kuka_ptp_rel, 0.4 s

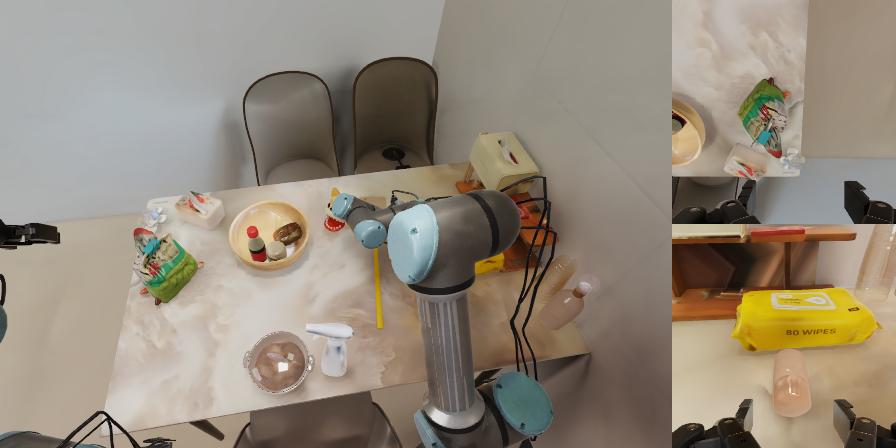R joints 100 -56 104 -120 -142 -67, 549 -401 54, -5 -81 -59, -100 7 -1, 69. L joints 71 -127 111 -104 -81 -16, 378 477 452, 52 -1 -85, 0 100 -1, 73. Camera -121 -24 1020, 62 -10 -78, -16 -99 0

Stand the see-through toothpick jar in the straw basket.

R: PTP_REL {A1 -1.56, A2 0.84, A3 1.74, A4 -4.76, A5 -0.47, A6 -2.68}
R: GRIP(68.0)
L: GRIP(73.1)
